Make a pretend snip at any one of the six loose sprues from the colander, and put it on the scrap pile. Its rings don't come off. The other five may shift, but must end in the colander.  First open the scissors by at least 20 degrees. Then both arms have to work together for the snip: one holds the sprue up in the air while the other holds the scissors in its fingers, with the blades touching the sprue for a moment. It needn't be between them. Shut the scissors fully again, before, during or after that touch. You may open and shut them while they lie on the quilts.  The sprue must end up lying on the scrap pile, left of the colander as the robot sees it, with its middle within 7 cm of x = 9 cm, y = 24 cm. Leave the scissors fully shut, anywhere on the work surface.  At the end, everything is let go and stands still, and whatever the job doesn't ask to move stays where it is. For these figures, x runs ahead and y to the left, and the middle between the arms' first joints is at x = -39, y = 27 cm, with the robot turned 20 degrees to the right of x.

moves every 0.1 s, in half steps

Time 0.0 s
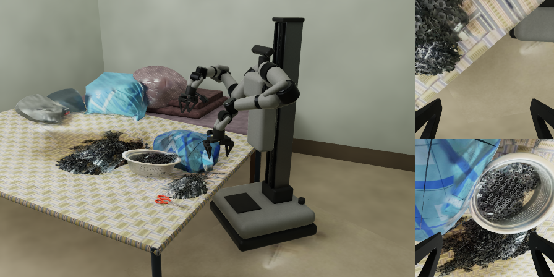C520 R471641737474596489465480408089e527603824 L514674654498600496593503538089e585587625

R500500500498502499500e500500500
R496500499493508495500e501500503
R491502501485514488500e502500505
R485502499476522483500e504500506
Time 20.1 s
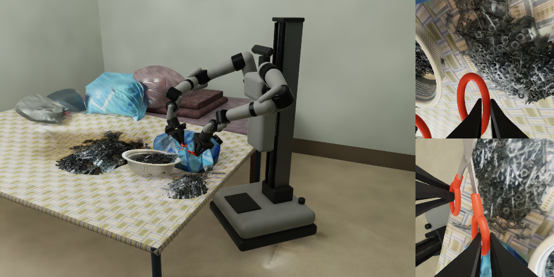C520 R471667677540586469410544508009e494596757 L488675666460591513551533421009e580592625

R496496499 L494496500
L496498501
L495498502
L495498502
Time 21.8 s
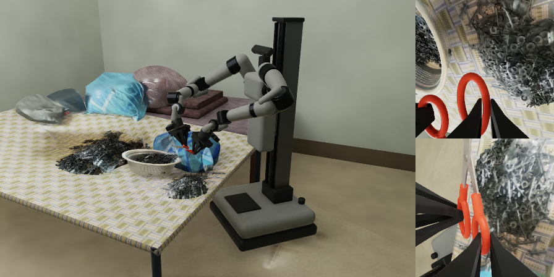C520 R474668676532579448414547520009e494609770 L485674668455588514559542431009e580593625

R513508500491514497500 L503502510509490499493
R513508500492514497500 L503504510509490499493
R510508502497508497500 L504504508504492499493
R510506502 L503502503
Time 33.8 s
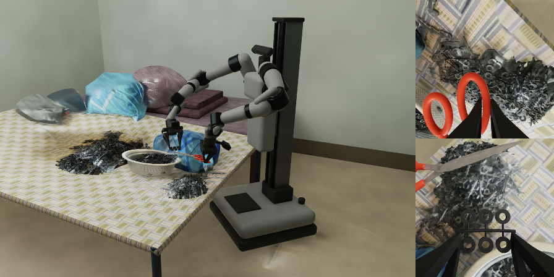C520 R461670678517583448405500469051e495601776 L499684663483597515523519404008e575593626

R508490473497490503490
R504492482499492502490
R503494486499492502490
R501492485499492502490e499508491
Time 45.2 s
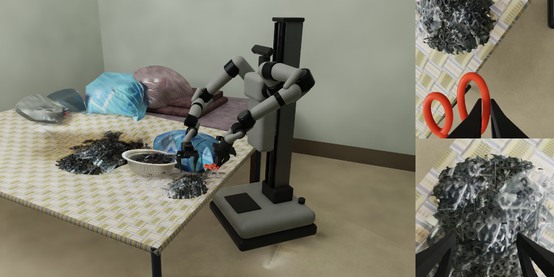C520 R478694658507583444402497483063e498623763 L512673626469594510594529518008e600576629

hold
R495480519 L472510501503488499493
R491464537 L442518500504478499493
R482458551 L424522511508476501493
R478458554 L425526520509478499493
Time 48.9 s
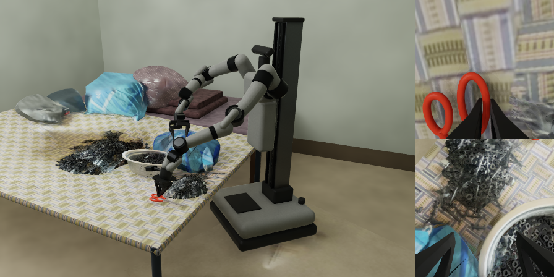C520 R466667698507583444401497483063e502599798 L445711627470595498555519581008e533621655

L495498509
L497500508
L495498509
L495498507
L496498505
L496498505
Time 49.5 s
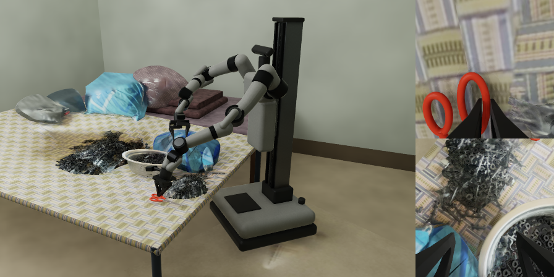C520 R466667698507583444401497483063e502599798 L445711628470595498555519581008e533621655

L497498503
hold
hold
hold
L499500502502500501515
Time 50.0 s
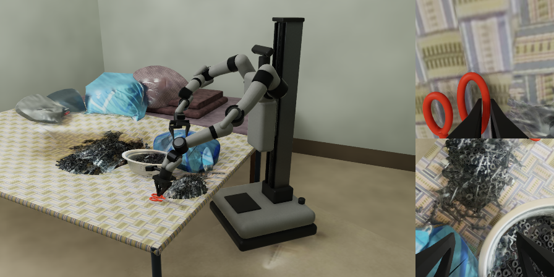C520 R466667698507583444401497483063e502599798 L445711628470595498555519581009e533621655

L499500502502500501515
L500500500500500500512
L503502497
L503502497
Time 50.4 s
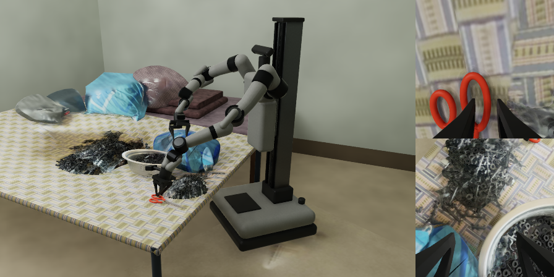C520 R466667698507583444401497483063e502599798 L445710629469595499555519581022e533621655

L503502497
hold
L503494499
L503486499
L501478496
L500470487
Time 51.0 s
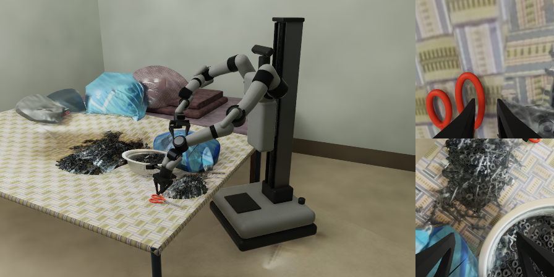C520 R466667698507583444401497483063e502599798 L445709630470595500556518581022e535621652

L502452490497500501506
L507438492498500499506
L509414488497498501526
L514398484497498501524
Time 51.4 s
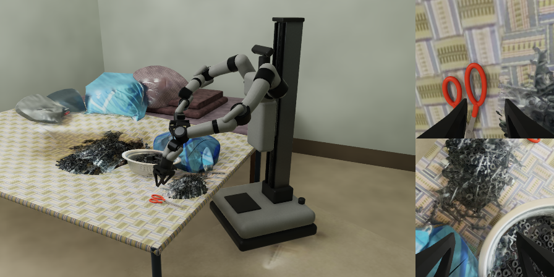C520 R466667698507583444401497483063e502599798 L447696631470596500556517581043e540616646

L510434484497500501513
L504476484
L506504494
L504506499
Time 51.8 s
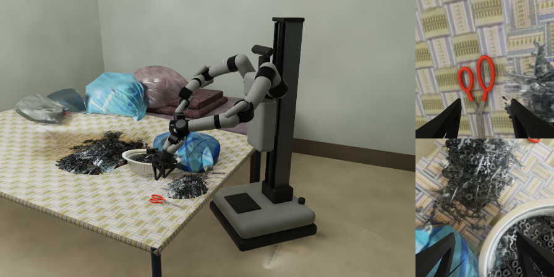C520 R466667698507583444401497483063e502599798 L447689628469595499556519581050e542612642

L504504499
L504504501
L504504501
hold
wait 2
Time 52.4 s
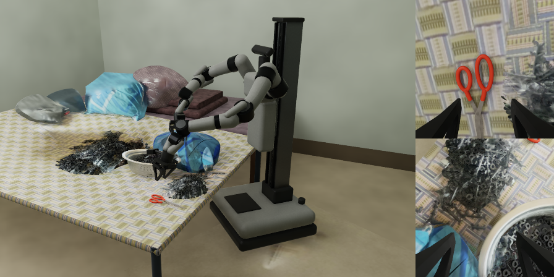C520 R466667698507583444401497483063e502599798 L448690628470595499556519581050e542612642

hold
hold
hold
hold
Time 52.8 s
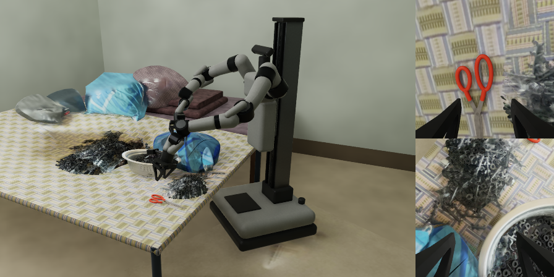C520 R466667698507583444401497483063e502599798 L448690628470595499556519581050e542612642

hold
hold
hold
hold
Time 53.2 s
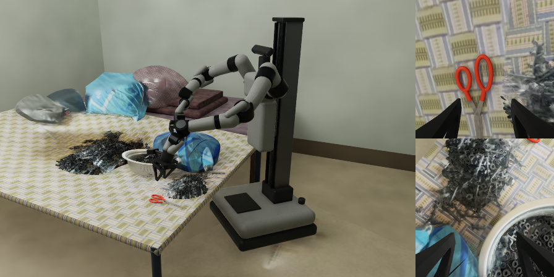C520 R466667698507583444401497483063e502599798 L448690629470595499556519581050e542612642

hold
hold
hold
hold
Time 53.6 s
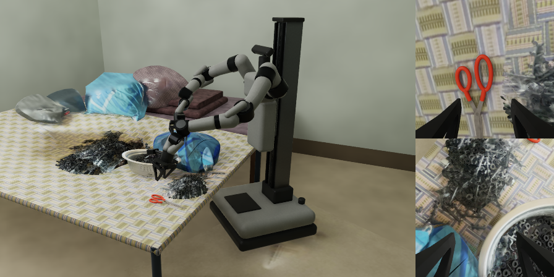C520 R466667698507583444401497483063e502599798 L448690629470595499556519581050e542612642

done
